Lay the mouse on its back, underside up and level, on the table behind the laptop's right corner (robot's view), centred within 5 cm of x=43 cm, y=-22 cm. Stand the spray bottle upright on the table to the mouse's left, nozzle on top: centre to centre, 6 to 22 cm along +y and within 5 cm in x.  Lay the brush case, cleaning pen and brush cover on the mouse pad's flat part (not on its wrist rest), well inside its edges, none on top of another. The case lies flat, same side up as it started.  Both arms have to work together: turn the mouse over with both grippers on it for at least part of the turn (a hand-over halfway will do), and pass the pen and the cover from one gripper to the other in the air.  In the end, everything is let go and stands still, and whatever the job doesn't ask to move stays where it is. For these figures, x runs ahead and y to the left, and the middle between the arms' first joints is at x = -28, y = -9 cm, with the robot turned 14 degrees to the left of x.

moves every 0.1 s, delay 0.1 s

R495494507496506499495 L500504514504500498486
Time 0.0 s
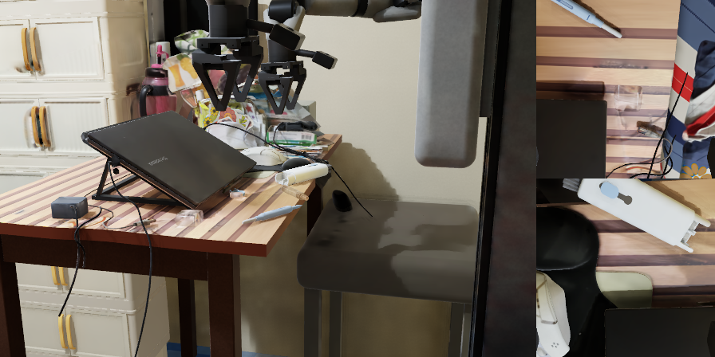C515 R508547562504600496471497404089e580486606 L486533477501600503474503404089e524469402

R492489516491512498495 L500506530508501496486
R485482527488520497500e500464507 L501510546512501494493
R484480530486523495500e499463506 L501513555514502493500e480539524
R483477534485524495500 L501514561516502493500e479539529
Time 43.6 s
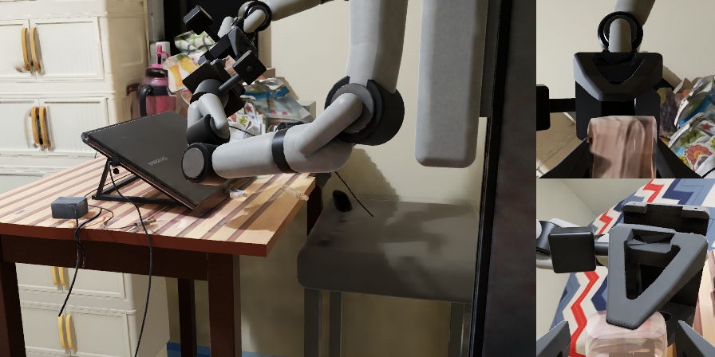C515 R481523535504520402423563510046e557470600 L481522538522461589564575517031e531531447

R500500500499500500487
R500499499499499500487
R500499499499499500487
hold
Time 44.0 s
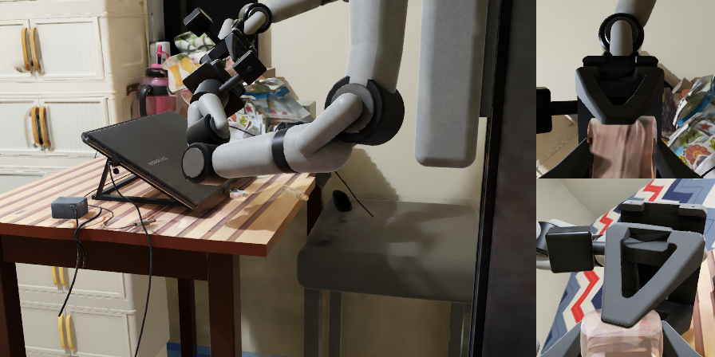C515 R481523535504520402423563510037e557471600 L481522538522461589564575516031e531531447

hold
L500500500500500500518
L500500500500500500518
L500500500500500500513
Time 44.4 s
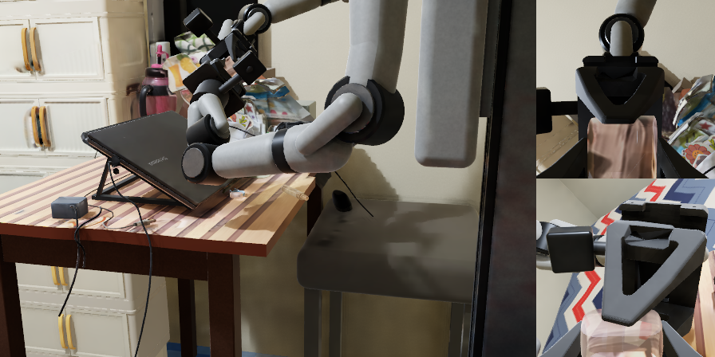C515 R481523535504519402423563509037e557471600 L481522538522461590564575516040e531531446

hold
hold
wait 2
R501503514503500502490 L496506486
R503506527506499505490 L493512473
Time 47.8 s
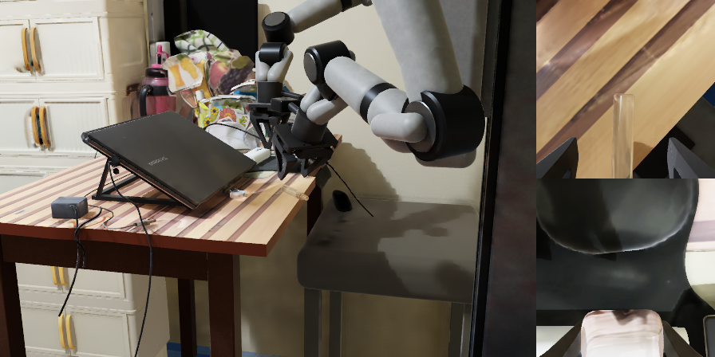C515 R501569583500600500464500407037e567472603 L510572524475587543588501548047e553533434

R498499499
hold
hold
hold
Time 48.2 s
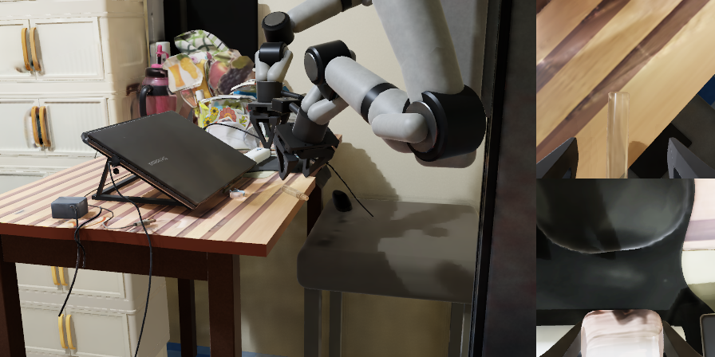C515 R500569582500600500464499407037e567472603 L511572524477587543588500548047e553533434

hold
hold
R501510499
R503521498
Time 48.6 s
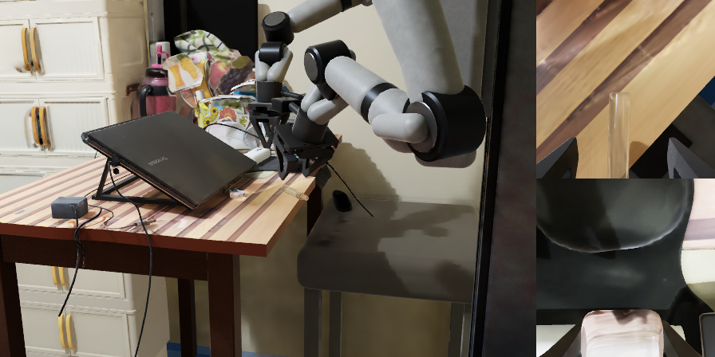C515 R500570583499600500464499407037e567472603 L511572524476587543588500548047e553533434

R505524496499501500490
R505521496
R502516498
R501514499
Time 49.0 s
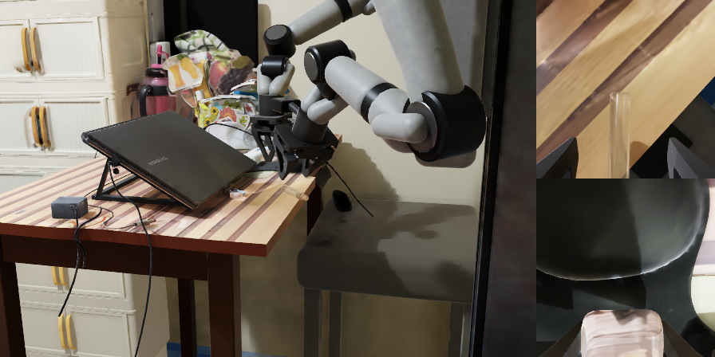C515 R501577582499600499464499407037e567476603 L511572524476587543588500548047e553533434

R500507499
R500503499
hold
hold
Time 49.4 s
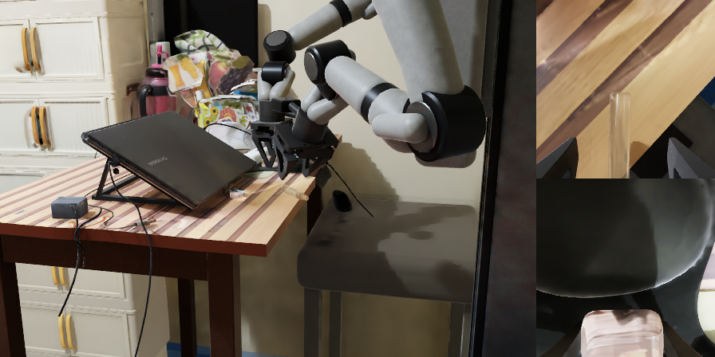C515 R501580582499600499464499407037e566478603 L511572524476587543588500548047e553533434

R500501499500501500514 L500501500500500500495
R500501500500501500513 L500501500500500500495
R501500499500500500510
hold
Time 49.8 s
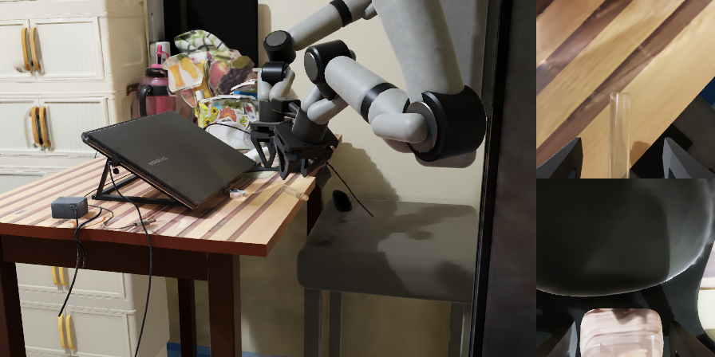C515 R501580582499600499463499407048e566478603 L511572524476587543588500548042e553533434

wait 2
R501489499 L497507505500501500500
R500478500 L493514510500502500500
R500467500 L491516511
R500462499 L491511510
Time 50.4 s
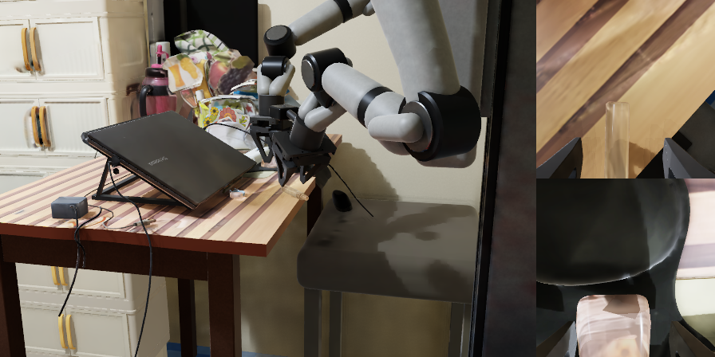C515 R501575580498600498463497407048e567475603 L510576526478587543588500547042e552533435

R501467495 L494511508
R501473496 L495511508e503503507
R502486500 L497506505e505503506
R500500500 L500500500
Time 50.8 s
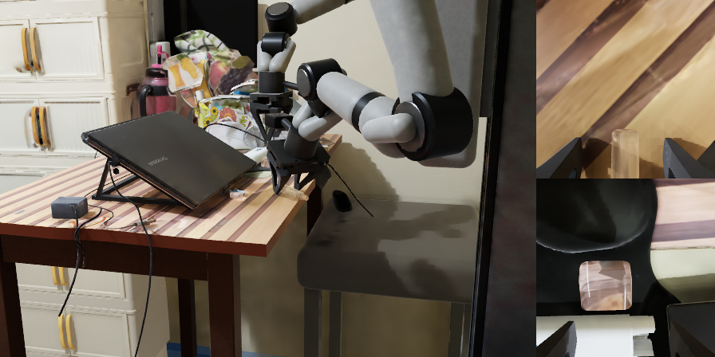C515 R501563578498600498464498407048e569468604 L507580528477587543589500546042e550534437

R500500500500500500500 L500500500
R501498501
hold
hold
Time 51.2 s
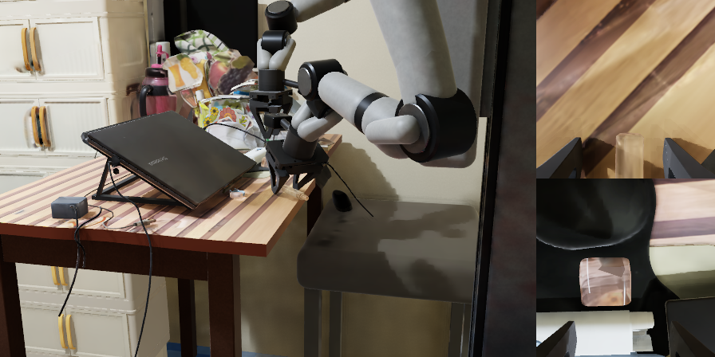C515 R501563578498600498464498407048e569467604 L507580529477587544589500547042e551534437

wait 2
R501500500500500500493 L501500502499501500460
R500500501500500500493 L502499504499501500460
R498496498499503498500 L501500503500501501474
R496493495499506496500 L500500501500500501489
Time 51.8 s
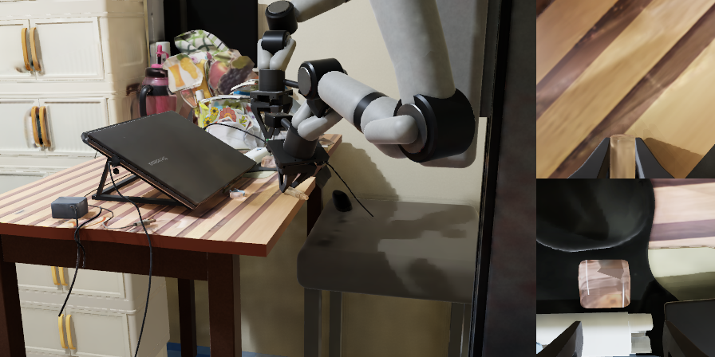C515 R501563577499600498463497407042e569467604 L507580529477587544589500546012e551534438

R494491494499507495500 L499485500499501501488
R493491491498507495500 L499470500499501502489
R492490490497509494500 L494466505499508512490e484493497
R491488490497511493500 L492474507497515520490
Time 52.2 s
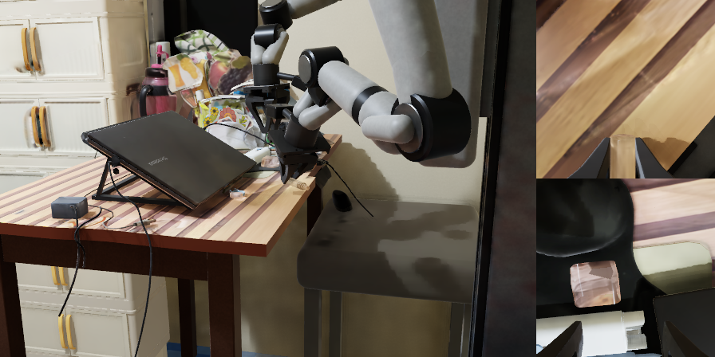C515 R500559575506600495454498411042e567467603 L508573530476587543590503543012e548533438

R491486489497511493500 L490487503494519523490
R491486488497510493500 L486492501493519526490
R491487487497511492500 L486494500493518526490
R491487487497512492500 L486492501494518526490e470474492
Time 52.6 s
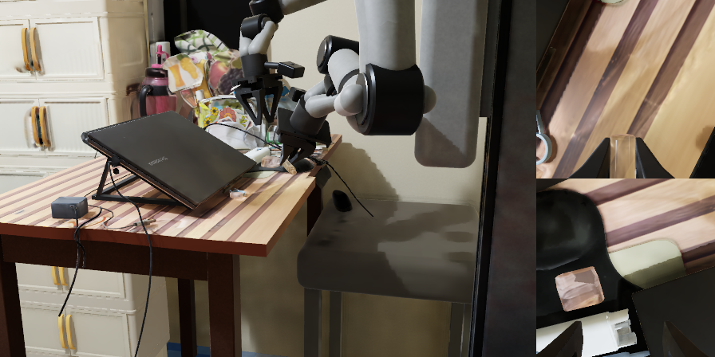C515 R497554570516598488440500420042e563467602 L507568533463580547593533516012e534524433

R491486487496512492500 L484491502495518526490e473474494
R491485487496511492500 L489494503494519524490
R491485487497511492500 L488493503494519525490
R490485486497511492500 L488491504494519526490
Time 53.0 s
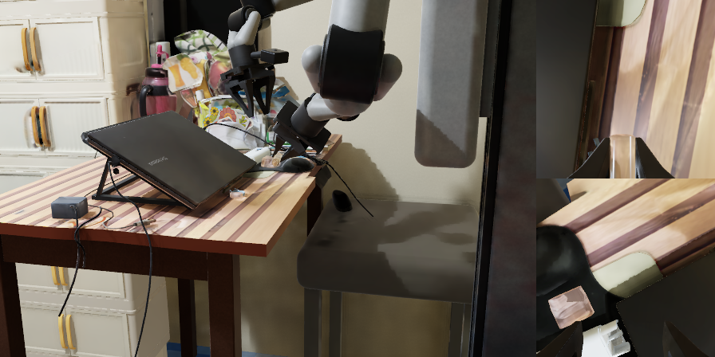C515 R494548564526594479426505433042e559467601 L503564535449567554573567486012e522512432

R490485487497512492500 L488491505495519525490
R490485488496512492500 L489490507495519525490e484479503
R490484487496512492500 L489488508495519526490e486480503
R489484487497512492500e488490493 L494492507495520524490
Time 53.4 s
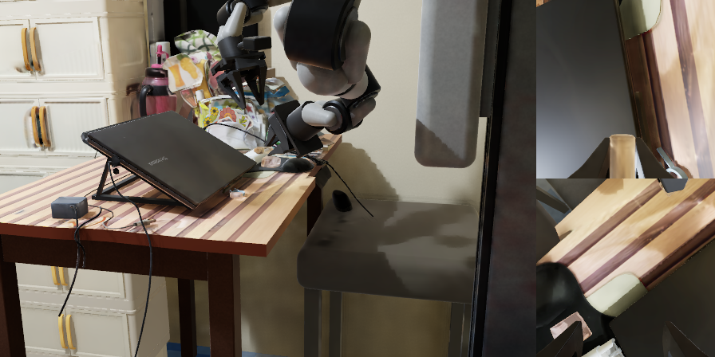C515 R492543559532590470417511445042e556466600 L499562536444554563543584466012e514503433

R490484487497511492500e487488493 L493492507495520524490
R489483487497511492500 L490489507495520525490
R490483486496511492500 L492489508495520525490
R490484486496511493500 L492489508496520525490
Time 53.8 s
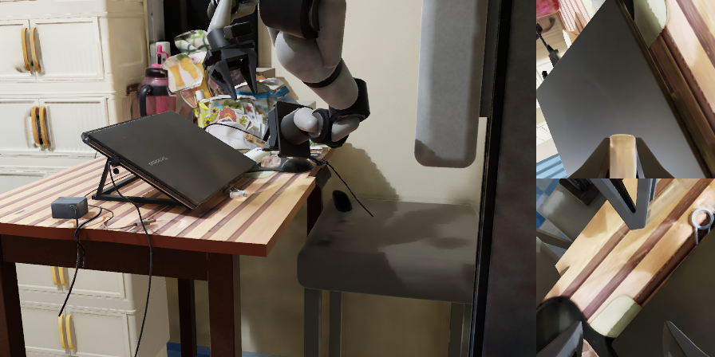C515 R488537554537584460411520459042e552464598 L497560538448542574502587451012e509495436

R491487487497510493500 L494490509496520524490e491482507
R493490488497509494500e492492494 L494489509495520524490e492482506
R495492487497508494500e492491494 L495492507494520524490
R495494487498508495500 L494493505494520524490
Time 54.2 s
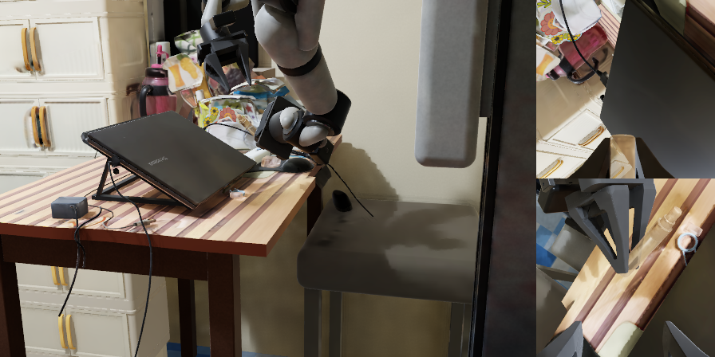C515 R486533549539578451409528470042e550462596 L495556541458532585459577451012e504487439

R496499487498506498500 L494491507495520524490
R500506487498504499500 L496491508496521524490
R505510487 L498491508496521523490e496486507
R505511487 L498492507495520522490e497488504
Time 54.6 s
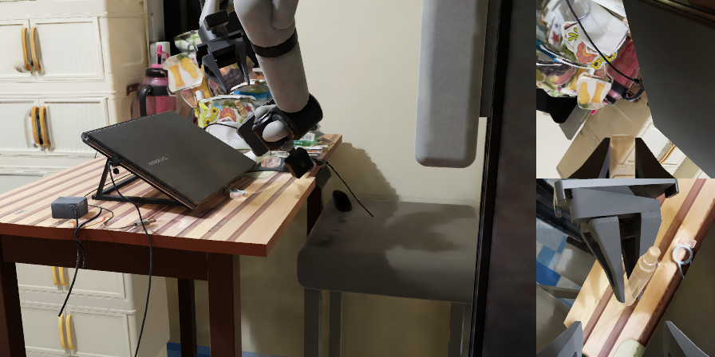C515 R486533545538576447408530477042e549461595 L492554543472527592424553462012e501479444

R506513488e496500497 L496494504496515518490
R506513489e496499496 L494496502497511515490
R504510490 L500497503499507508490
R499506491 L504500501499503502490
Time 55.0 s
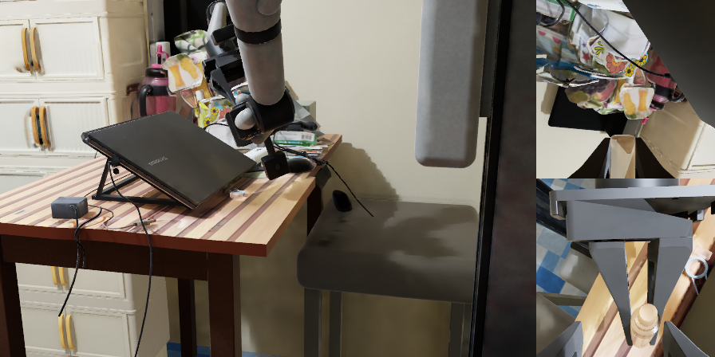C515 R490540541539575447408532477042e548462594 L490551545483527595408531475012e500475445

R500504493 L503501500e501503495
R500502496 L503500500e501503495
R499501498
R499501498 L504502498
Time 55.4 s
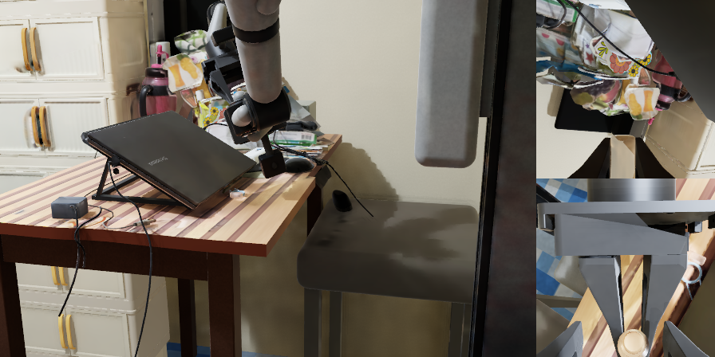C515 R489540539539575446408531477042e548462594 L491552545485528595408530476012e500475445

R499501498 L502499501
R499501498
hold
hold
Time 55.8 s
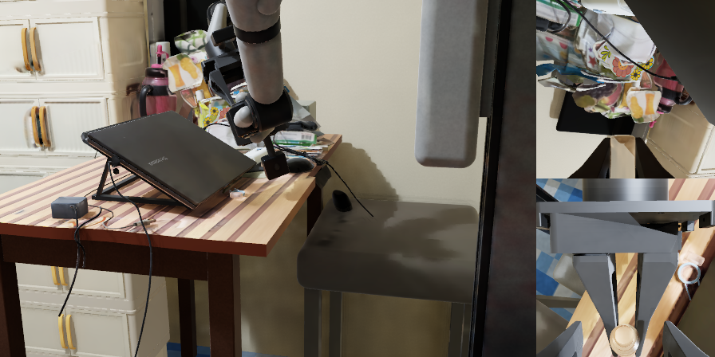C515 R489540539538575446408531477042e548462594 L491552545485528595408530476012e500475445

hold
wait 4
R500500501500500500460
R500501501499500500460
R500501501499500500474
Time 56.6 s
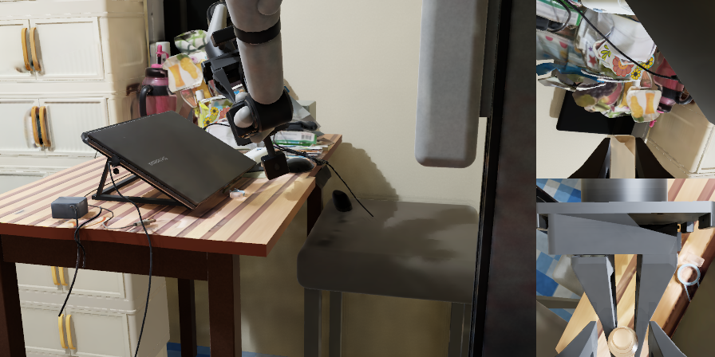C515 R489540539538575446408531477013e548463594 L491551545485528595408530477012e500475445

R501501501500500499487
R501500501500500499487
R500500501500500500487
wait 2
L499500500500500500528
L499500500500500500528
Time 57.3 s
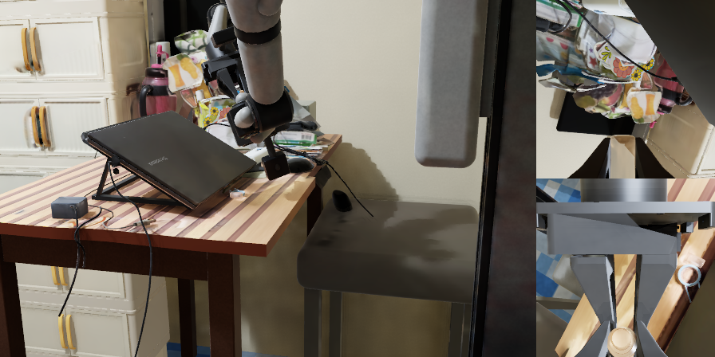C515 R489541539538575446408531477013e548463594 L491552545485528595408531477015e500475445

L499500500500500500522
L500501499500500500505
hold
hold
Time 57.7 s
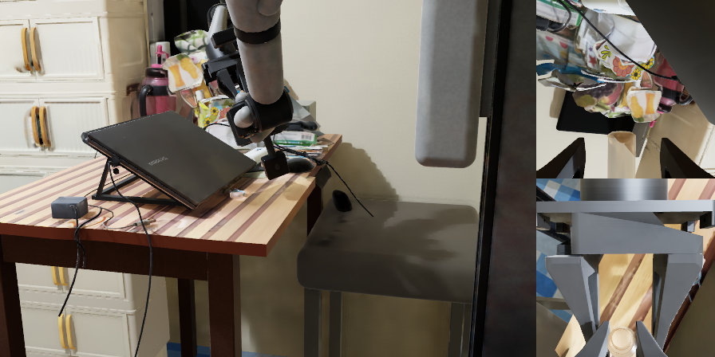C515 R489541539538575446408531477013e548463594 L491551545485528595408531476039e500475444

hold
R492492510500501502490 L501498491
R485485521501503503490 L503495482
R473486536502508509490 L504493473
R466491547502512514490 L504490471
R461497554503514516490 L503491474e509492475
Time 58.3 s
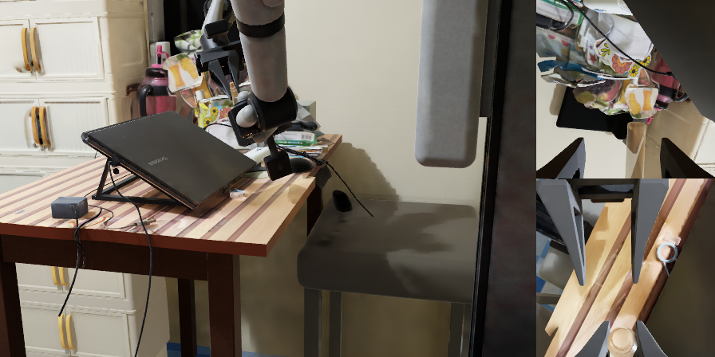C515 R482537548528578444404523483013e549462595 L492550538485528595408531476039e502472440

R462499554504514516490 L503492479e509495476
R464501552503514516490 L502497488
R464499552503514516490 L504501495
R464500553503515516490 L504501500
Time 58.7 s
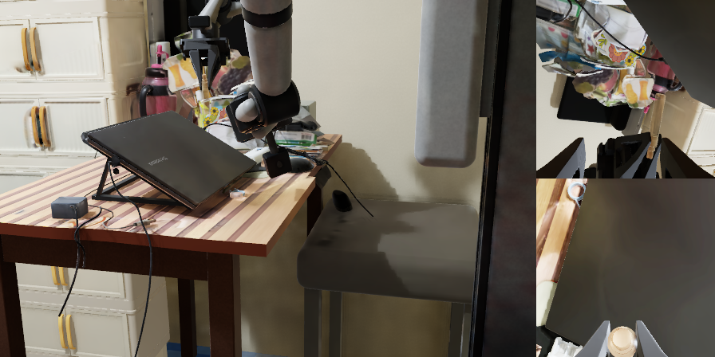C515 R463535572493583445400496507013e552463597 L492547531483527595408530475039e504470433

R464500551503515516490 L505501501
R462503550502517515490 L503500500e502504494
R459506547500519515490e491526498 L502500500e503505493
R459513533496522512490e488531496
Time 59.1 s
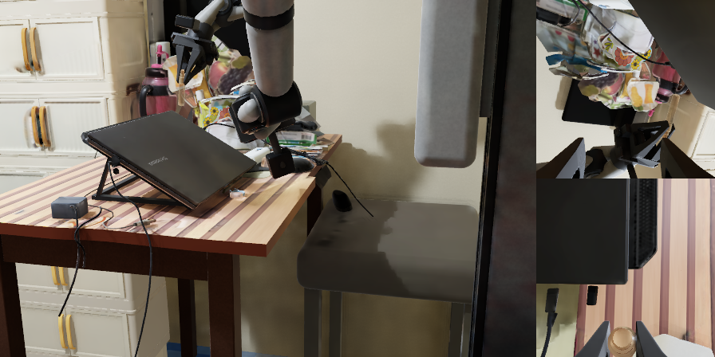C515 R449534593465580452407476528013e550467597 L493547531485528595408530477039e505470432

R463523524492526509490
R471532508488526503490
R476532495484526500490
R477527485482525500490
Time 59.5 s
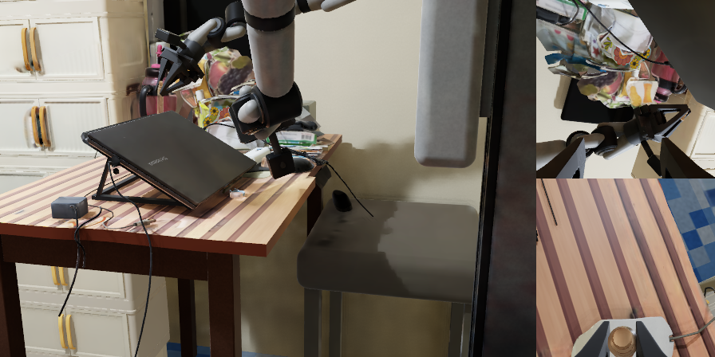C515 R434544602439570462430475567013e545479594 L493547531485528595408530476039e505471432

R480527482482525499490
R484532482483524497490
R485535483483523497490
R490534488489514499490
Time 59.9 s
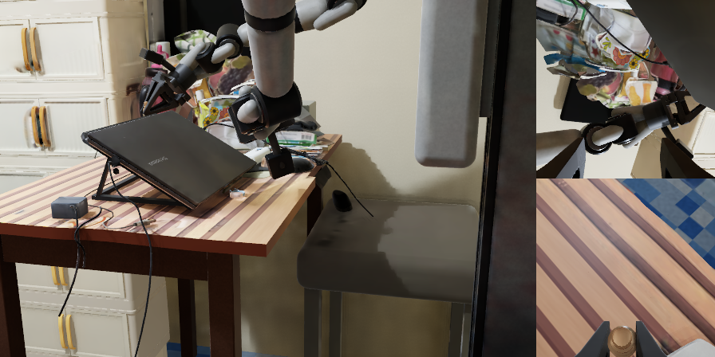C515 R427554597429563469454493589013e541487589 L493548531485528595408530476039e505471431

R495534491495505499490
R499521496
R499506496
R498497496
